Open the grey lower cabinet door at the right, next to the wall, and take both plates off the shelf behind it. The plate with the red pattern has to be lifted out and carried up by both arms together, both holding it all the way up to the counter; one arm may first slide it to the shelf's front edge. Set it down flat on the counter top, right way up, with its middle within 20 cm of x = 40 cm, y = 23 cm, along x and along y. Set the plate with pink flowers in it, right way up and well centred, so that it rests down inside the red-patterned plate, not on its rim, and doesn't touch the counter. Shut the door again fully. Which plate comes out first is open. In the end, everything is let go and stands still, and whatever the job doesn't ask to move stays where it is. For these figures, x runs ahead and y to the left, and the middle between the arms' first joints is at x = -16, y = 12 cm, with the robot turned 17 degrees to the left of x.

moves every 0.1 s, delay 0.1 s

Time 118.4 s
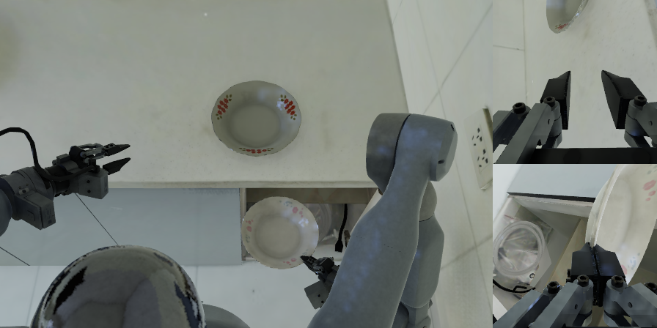C563 R528774325449566555456425549003e557647331 L437707361561550561490582443030e330659249

R480447483501483502499
R480445491502484502499e477438479
R482444497502486502499e481431468
R485442510503489502499
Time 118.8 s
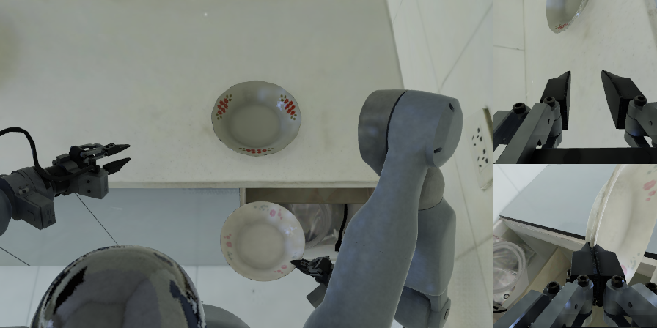C563 R520753318435564541448423538003e548626325 L437707361561550561490582443030e330659249

R488444516502491502499
R491447527502495501499e473441449
R494450535502498500499e484445441
R494453545504502500499
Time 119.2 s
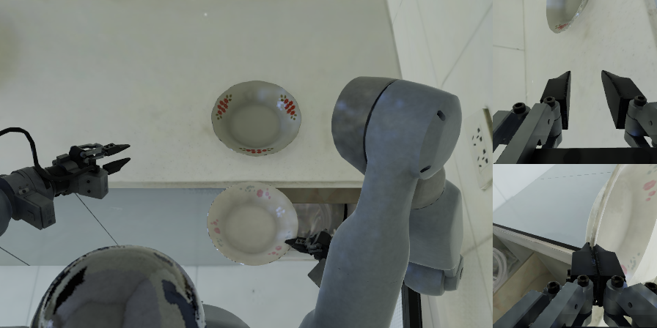C563 R516732324430563534446423533003e534603310 L437707361561550561490582443030e330659249

R495460548503504499499
R496471543502505498499e492479465
R497479538502505498499e506482467
R494479536502505500499
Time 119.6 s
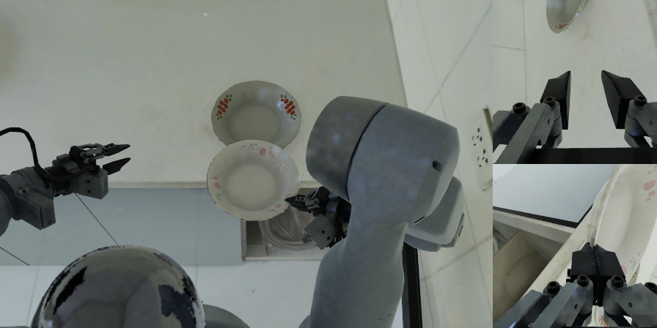C563 R516719341435565540446424536003e526591295 L437707361561550561490582443030e330659249

R496486525
R497489525501503499499e509493485
R498489533500507499499e511492483
R495482540501507500499
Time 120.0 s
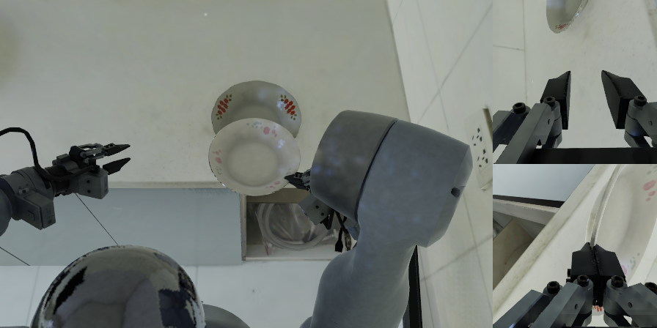C563 R516716353440566544448425541003e526588290 L437707361561550561490582443030e330659249

R496488525501503500499
R497493526501504499499e508498494
R497496533499507498499e509498495
R493490538501506499499
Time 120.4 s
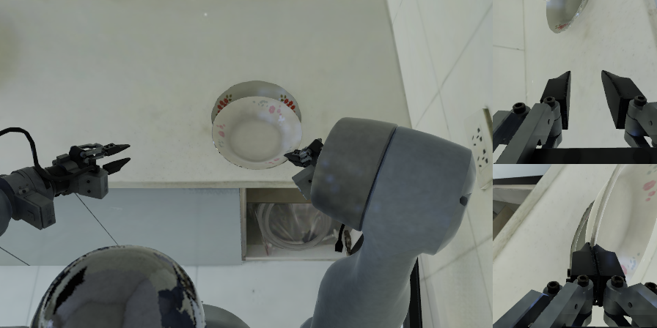C563 R516714364446568549451427547003e526588288 L437707361561550561490582443030e330659249

R495492527501504499499
R497500520500503499499e514501501
R497504519500503500499e526501500
R495500520502503501499
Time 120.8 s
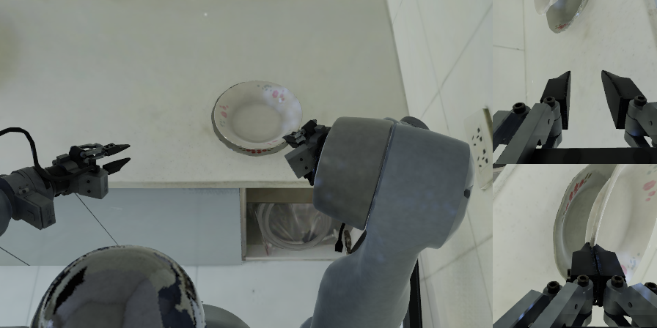C563 R516714374451570551453429552003e527588289 L437707361561550561490582443030e330659249

R496500517
R497500511501501500499e522501498
R498501509e532501494
R496498508
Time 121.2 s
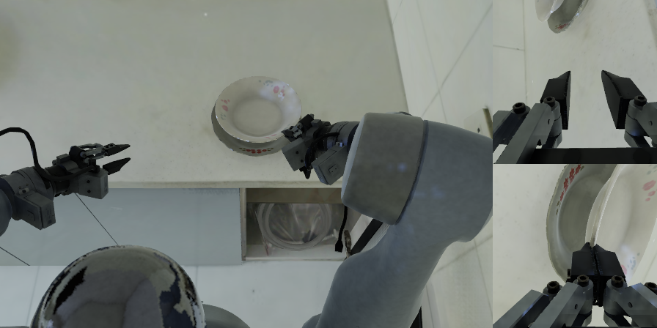C563 R515717378453571553454429554003e534589290 L437707361561550561490582443030e330659249

R496500507501500500499
R497502506e526504497
R498501505e536505494
R496497505502500502499
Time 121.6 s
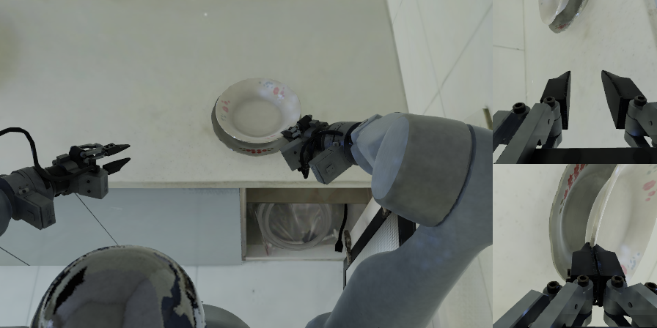C563 R515720379454572552453430554003e542591290 L437707361561550561490582443030e330659249

R496495505
R497496504e508501498
R498495504e508501497
R498495504
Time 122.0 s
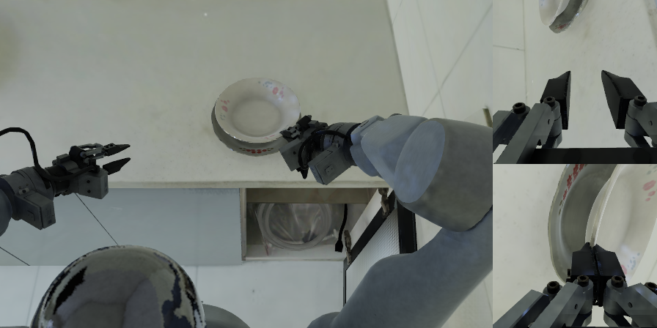C563 R515720380454571553454430554003e547592289 L437707361561550561490582443030e330659249

R498494504
R498494504
R498495504
R499497502
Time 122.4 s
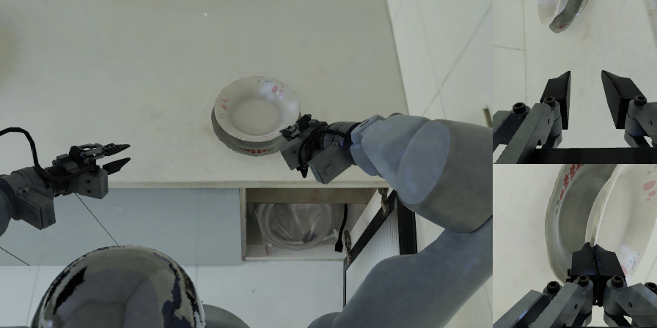C563 R515719380453571553454429554003e548592289 L437707361561550561490582443030e330659249

R500498501
hold
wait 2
R500503499
R500506498
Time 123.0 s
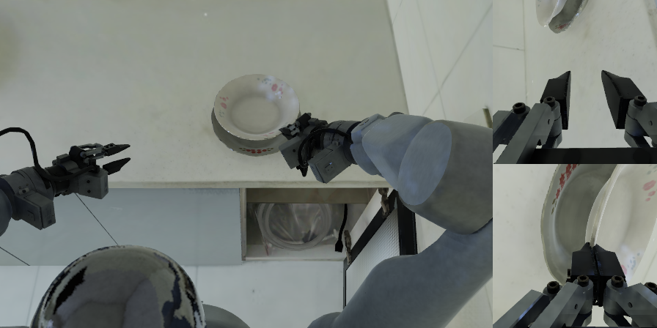C563 R515719381453570554454429553003e548592288 L437707361561550561490582443030e330659249

R501508497e515505500
R501509496e518506500
R499508496
R499508496
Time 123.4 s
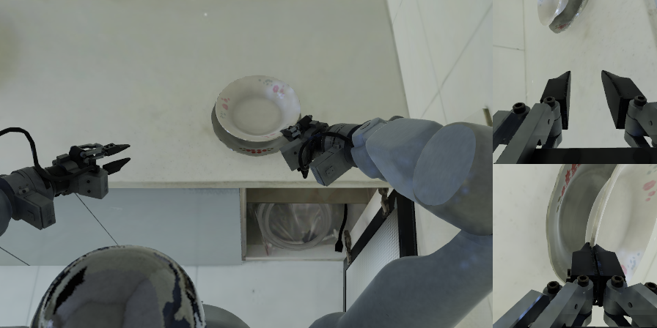C563 R515721380453570554454428553003e552593289 L437707361561550561490582443030e330659249

R499509497
R499509498
R499508498e509505503
R499508498e510506503
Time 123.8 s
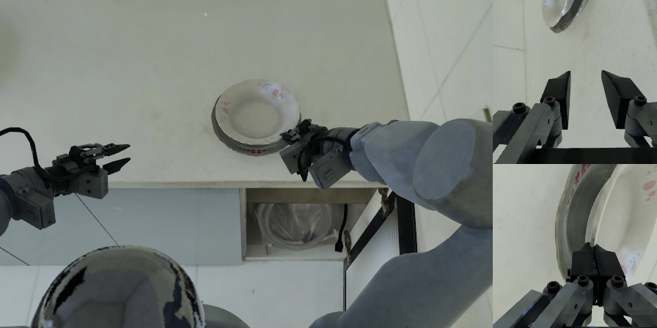C563 R515723380453570554454428553003e553595290 L437707361561550561490582443030e330659249

R499509498
R499507498
R499505498
R499506499
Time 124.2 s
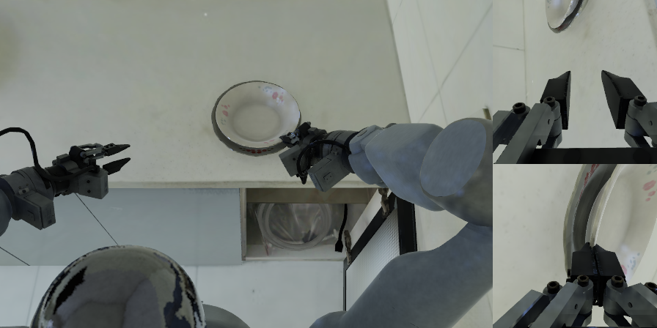C563 R515726380453570554454429553003e556596292 L437707361561550561490582443030e330659249

R499507498
R499507498
R499507499
R499507499
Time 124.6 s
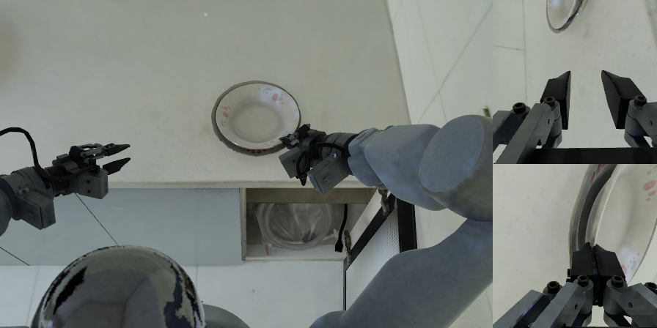C563 R515727380453570554454428553003e556597293 L437707361561550561490582443030e330659249

R500506498
R500505497
R500505497
R500505497
R501505496
R501505496
R501504496
R500500500500500500499
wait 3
R501498499500500500514
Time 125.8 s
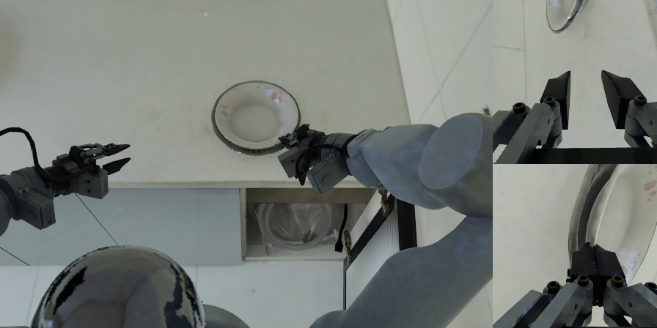C563 R515728380453569555455428552003e556598294 L437707361561550561490582443030e330659249

R502497498500500500512
R505491495500501500508
R507487493
R513483486500503501500
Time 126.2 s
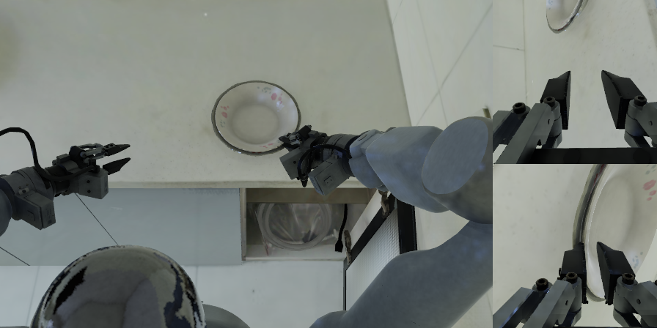C563 R516727379453570554454429553013e557597291 L437707361561550561490582443030e330659249

R519481480499504501500
R513489485499503501500
R515493485498505500500
R520494477497507500500
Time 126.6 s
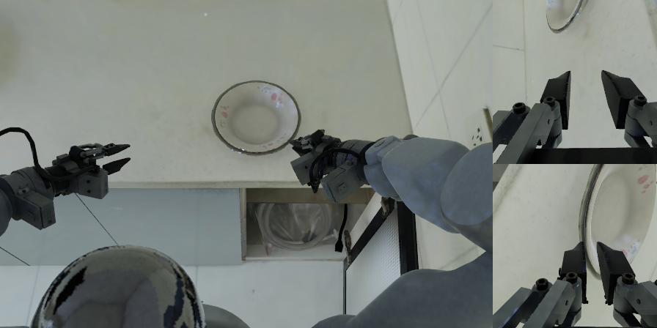C563 R522721372455570555458429556013e557593281 L437707361561550561490582443030e330659249

R524492473497507501500
R515496482498505501500
R515501483497505500500
R520505477495507500500
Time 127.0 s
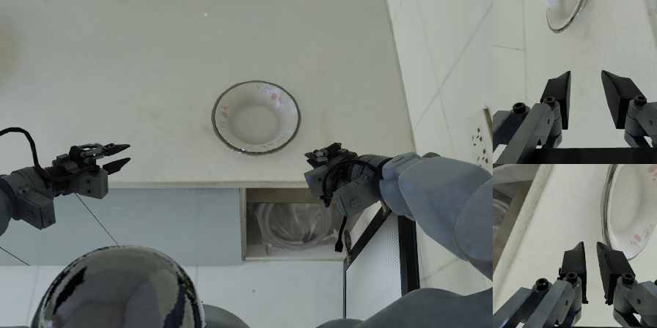C563 R529720363460573556463431562013e557590272 L437707361561550561490582443030e330659249

R524506473495509500500
R515504483497505500500
R514507483496505499500
R519511479494507499500
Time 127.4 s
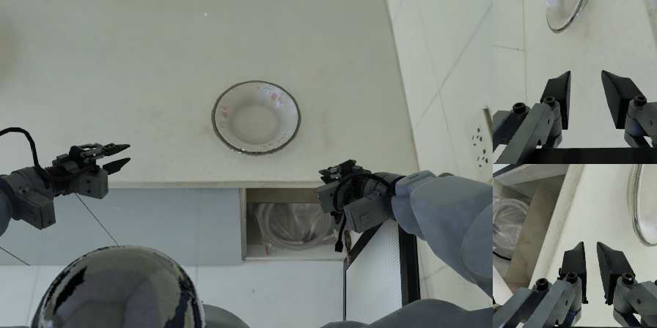C563 R536723355465576554469436570013e556588267 L437707361561550561490582443030e330659249

R522514474493508499500e500499492
R514509484496505499500e502500493
R513509484495505499500
R517512479493506498500
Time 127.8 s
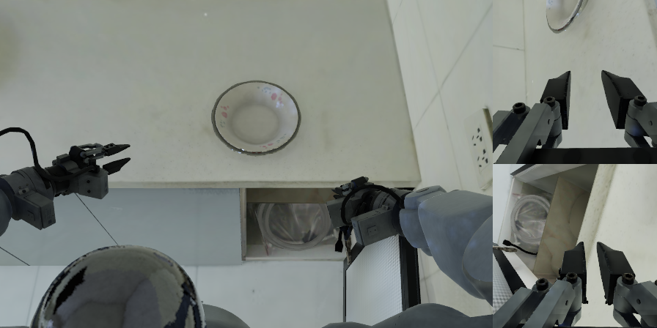C563 R543728346470581550474443578013e555587266 L437707361561550561490582443030e330659249

R521515475492507497500
R513509484495505499500
R513509483494505498500
R518511477491507497500
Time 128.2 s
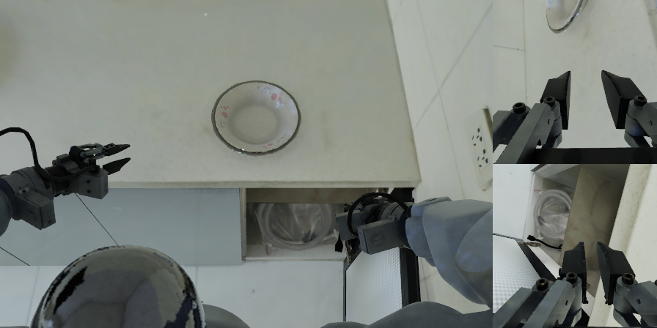C563 R549733338476586544479451585013e553587266 L437707361561550561490582443030e330659249

R520513474490507496500e498499498
R520511474490507495500e499499496
R519509474490507495500
R518507477491506496500
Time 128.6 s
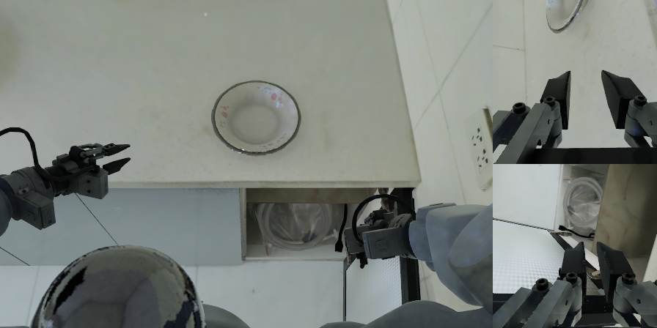C563 R557738327485593532486466593013e551586267 L437707361561550561490582443030e330659249

R520506476491506495500
R522505473490506493500e497498497
R520504477492505494500e502499493
R516502478493505495500
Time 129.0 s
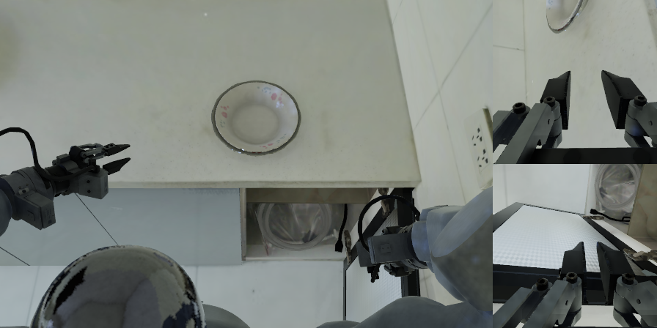C563 R565741315495598519491481598013e548585268 L437707361561550561490582443030e330659249

R520501474491506493500
R519501475491505493500e499499497
R519500475491505493500e505500494
R518500475492505493500
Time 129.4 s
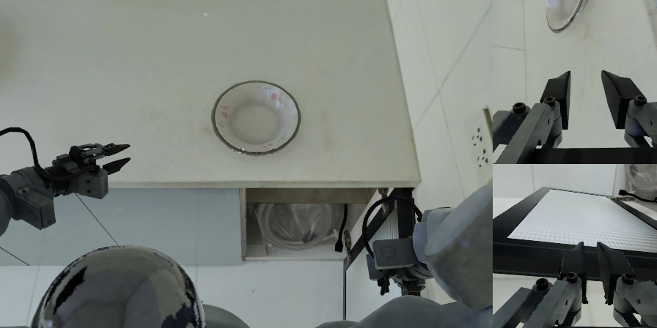C563 R573742304506600505498495600013e546585269 L437707361561550561490582443030e330659249

R517500478493504493500
R519501474491505493500e503501502
R521502472491505492500e509503503
R518502478493504493500
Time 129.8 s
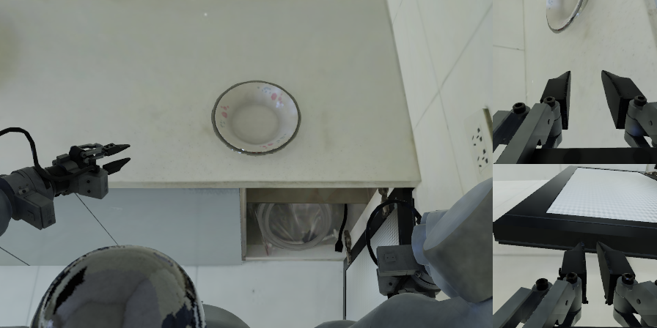C563 R581742293516598492505508600013e547585270 L437707361561550561490582443030e330659249

R517509476492504493500
R518515474492504492500e517512523
R516518475492504493500e522515524
R507525485495502497500
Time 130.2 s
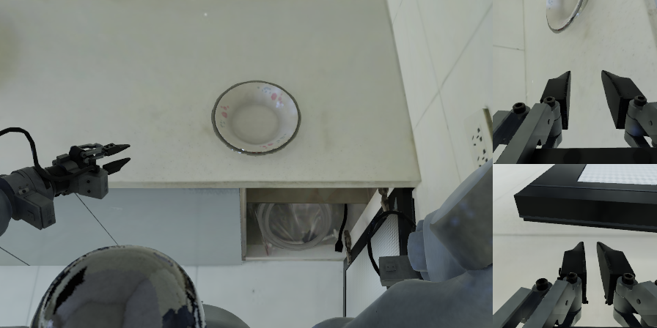C563 R588746283526594479512518598013e552589277 L437707361561550561490582443030e330659249

R503533494
R501525499499499500500
R488510510502494506500
R477502524507490512500
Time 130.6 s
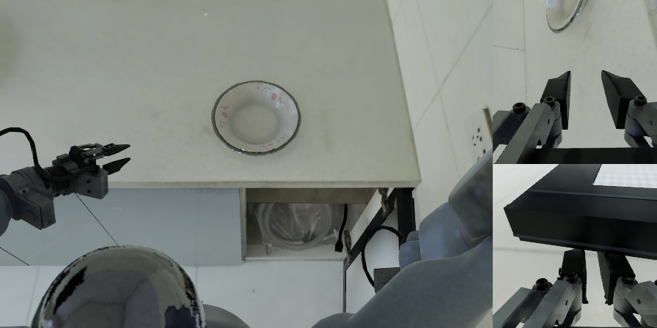C563 R589756280527593475511522597013e561596286 L437707361561550561490582443030e330659249

R483500517505494508500
R484500515504496506500
R475500521505493508500
R474499523505493509500
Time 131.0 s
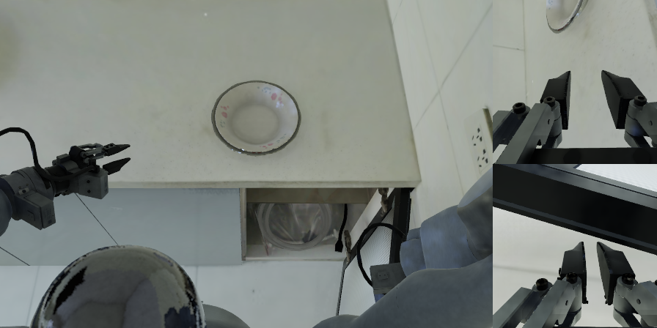C563 R581756287517597484499516599013e561595282 L437707361561550561490582443030e330659249

R473499524505495508500
R473499527505496506500
R472499528505496505500
R481499519503497504500
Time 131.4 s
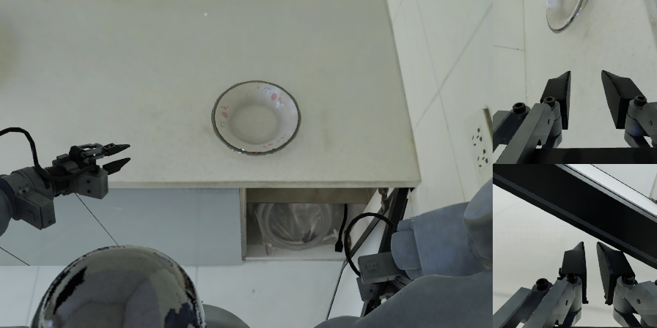C563 R570756296508599491491510599013e562594279 L437707361561550561490582443030e330659249

R482499519504498503500
R478500525505499502500
R473500529505499503500
R482500518503499502500
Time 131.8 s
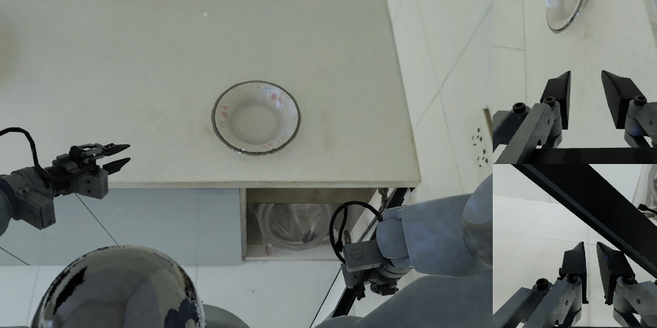C563 R562756305505600496488505599013e563595280 L437707361561550561490582443030e330659249

R484499522505499501500
R480500528507500500500
R476500531508500501500
R483500519505499501500
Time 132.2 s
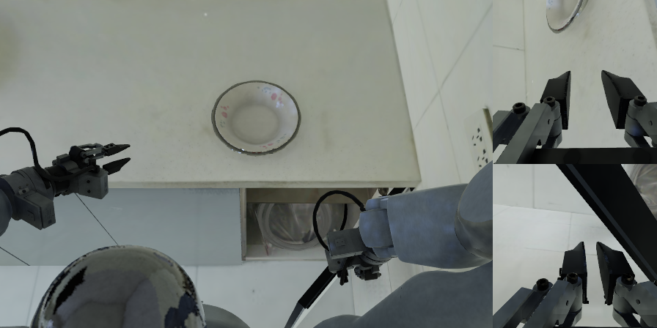C563 R555756314504600503488497599013e563596283 L437707361561550561490582443030e330659249

R484500522506499500500
R483500528508501499500
R479500532509500499500
R485500523507499500500
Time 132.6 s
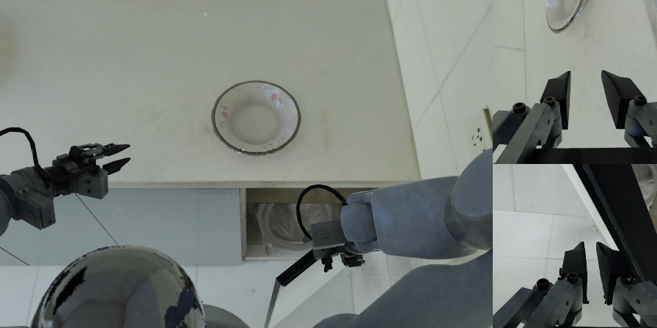C563 R549756324505599512489488599013e564598286 L437707361561550561490582443030e330659249

R487500524508499499500
R486501531512501497500
R483501530512500497500
R482502530514499498500
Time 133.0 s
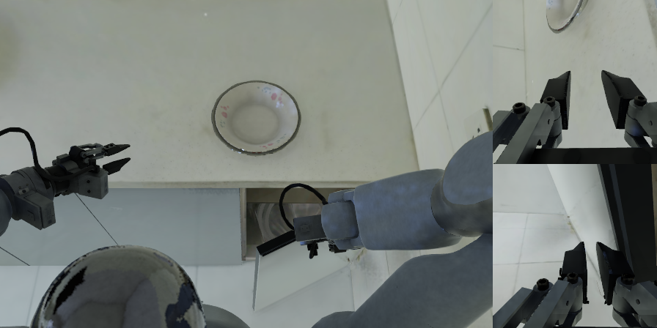C563 R544757335509596526489475596013e563601292 L437707361561550561490582443030e330659249

R484503533517498497500e484513532
R488503519510498498500e476505526
R490509515510498499500
R489513524516498499500
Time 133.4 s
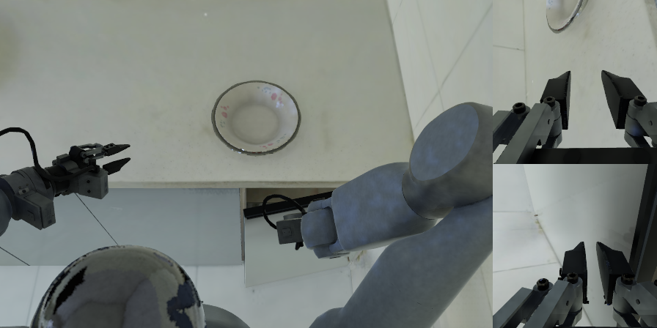C563 R539758347512589544486457589013e558606304 L437707361561550561490582443030e330659249

R489521517515497500500e485539546
R489521512512497502500e476535543
R495519510509497500500
R499511507505499500500
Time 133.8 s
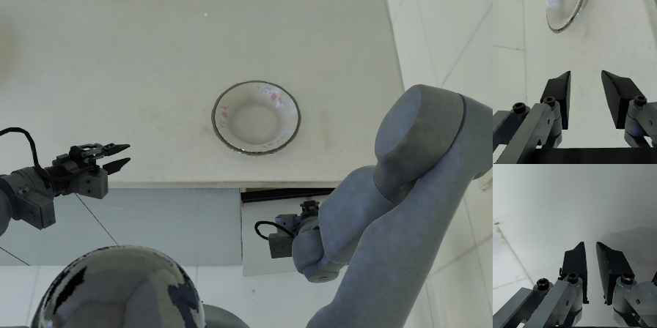C563 R535765354510578562483440578013e555620319 L437707361561550561490582443030e330659249

R498509506504499501500e485515515
R497507508506499501500e482517516
R499508507505499500500
R499507505504499500500
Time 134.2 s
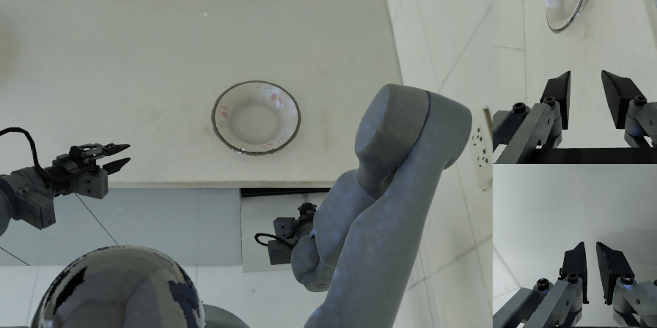C563 R534769356508573567483434573013e551628326 L437707361561550561490582443030e330659249

R499506506504499500500
R499506505504499500500
R499505505504499501500e493512507
R499504505e492508506
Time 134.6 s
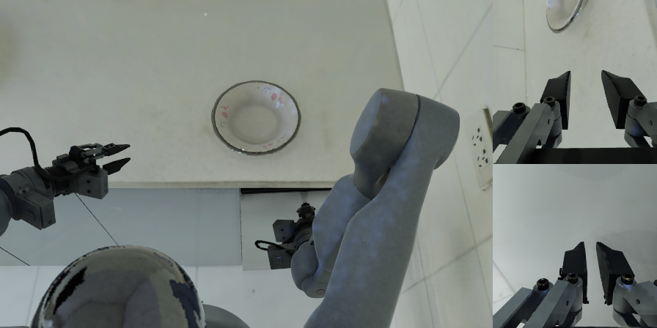C563 R533772358507570571482431570013e551635329 L437707361561550561490582443030e330659249

R500503504
R500500504
R499499503
R499498503
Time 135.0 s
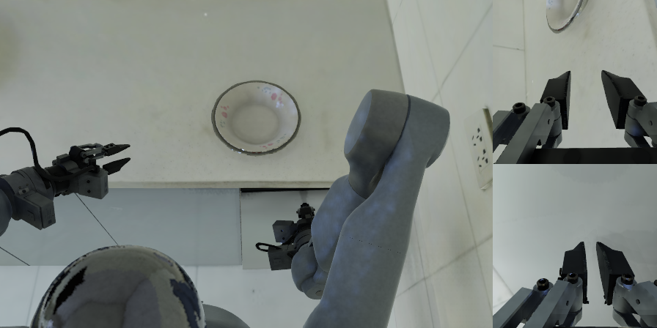C563 R533773358506569572482430569013e549637331 L437707361561550561490582443030e330659249

R500498503
R500498503
R500498503
R500498503
R500499502
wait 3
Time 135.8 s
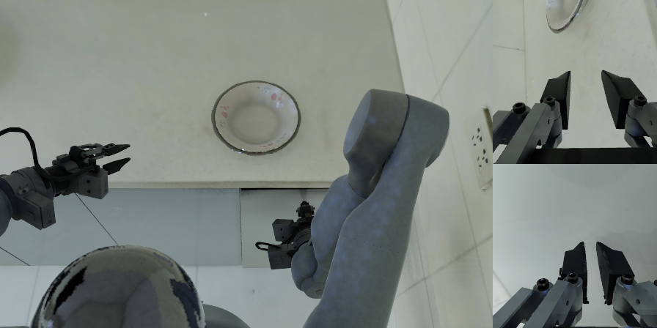C563 R533773359506569572482430569013e549636331 L437707361561550561490582443030e330659249

hold
R500500502
R500500505
R500500507
R499499508
R499499508
R498498509
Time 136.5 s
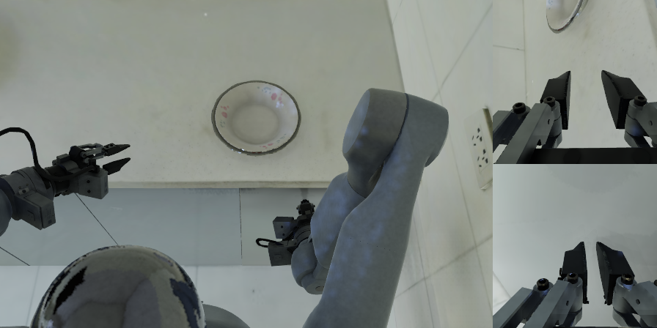C563 R533773360507570572482430569013e549636330 L437707361561550561490582443030e330659249

R500500500500500500500
R500500500
hold
hold
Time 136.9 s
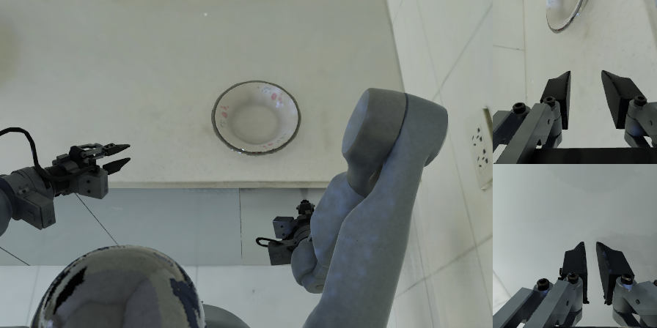C563 R533774360507570571482431570012e548636331 L437707361561550561490582443030e330659249

R499501496
R498503492
R496506481
R495508475
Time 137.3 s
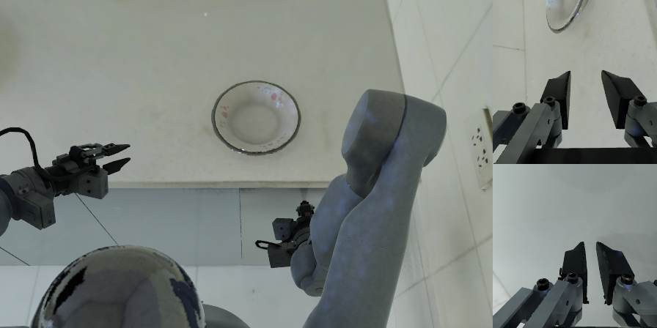C563 R533774359507569572482430569013e549638331 L437707361561550561490582443030e330659249

R495508479
R496507483
R496505485
R497505484e496510504
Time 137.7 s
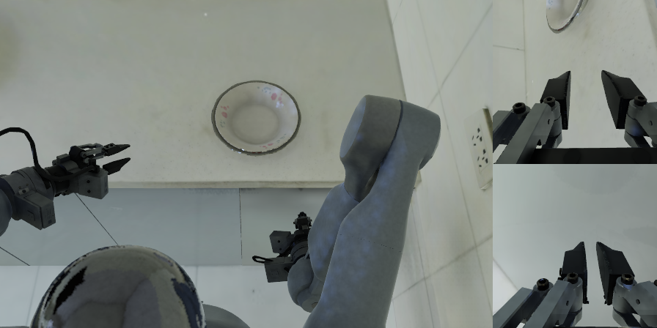C563 R531776352507569572482430569013e549644333 L437707361561550561490582443030e330659249

R497504487e495508503
R497504489
R498503491
R497503492
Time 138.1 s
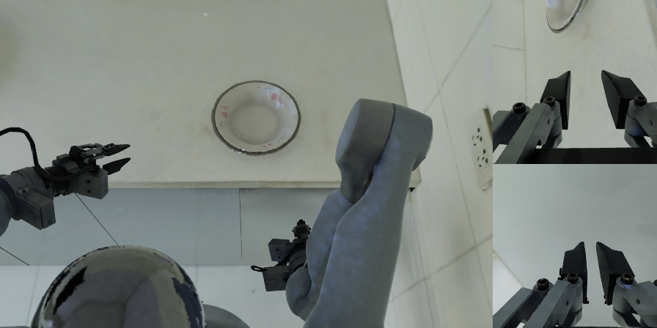C563 R531777348507569572482430569013e548647334 L437707361561550561490582443030e330659249

R497503492
R497503491
R498502493
R499502495
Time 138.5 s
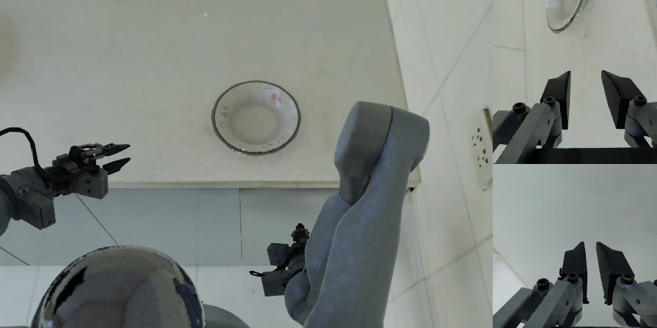C563 R530778346507569572482430569013e548650335 L437707361561550561490582443030e330659249

R499501497
R499501498
R499500498
R499500498
hold
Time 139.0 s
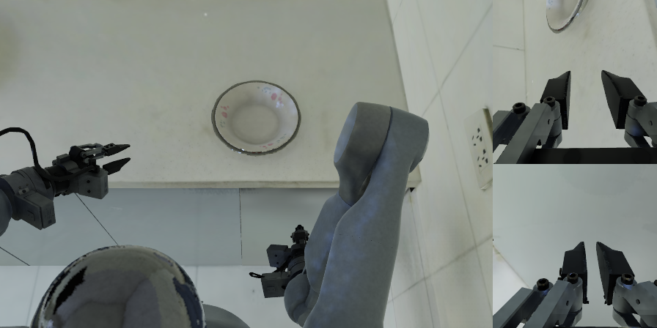C563 R530778345507569572482430569013e548650335 L437707361561550561490582443030e330659249

hold
hold
hold
hold
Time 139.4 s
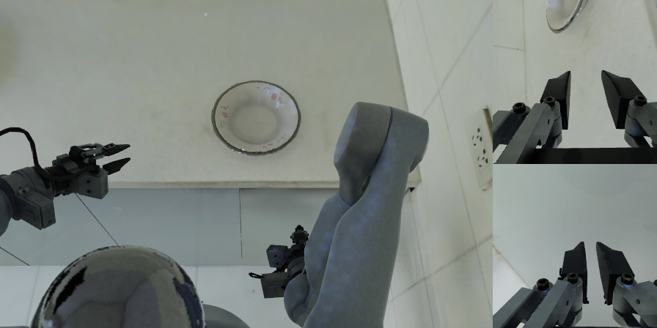C563 R529778345506570571482430569013e548650335 L437707361561550561490582443030e330659249

hold
hold
hold
hold
